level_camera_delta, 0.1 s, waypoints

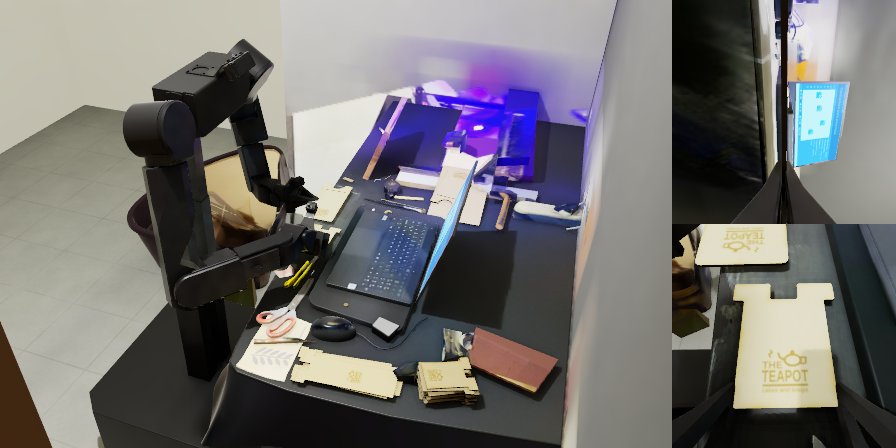R -63 1046 1426, 26 67 70, 94 -1 -35, 70. L -67 1054 1678, 95 -1 -32, -1 -100 0, 2. Camera 1063, 0 56 83, 100 0 0

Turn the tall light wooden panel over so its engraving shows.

R497507501500500502490 L497506501502500501498
